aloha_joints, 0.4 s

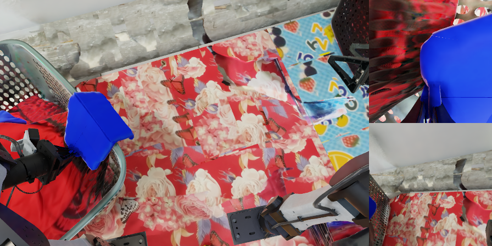R joints -57 99 94 -87 -71 -67, 299 -389 488, 79 52 -32, 38 -83 -42, 98. L joints 34 98 52 -47 42 -3, 275 267 245, 33 -58 -75, 50 -57 66, 9. Camera 58 1 1009, 30 -6 -95, -20 -98 0
[0.595, 1.715, 0.900, -0.817, 0.726, -0.050, 0.09, -1.002, 1.736, 1.632, -1.524, -1.241, -1.176, 1.00]

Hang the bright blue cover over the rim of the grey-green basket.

[0.597, 1.715, 0.895, -0.817, 0.723, -0.047, 0.36, -1.002, 1.736, 1.632, -1.524, -1.241, -1.176, 1.00]
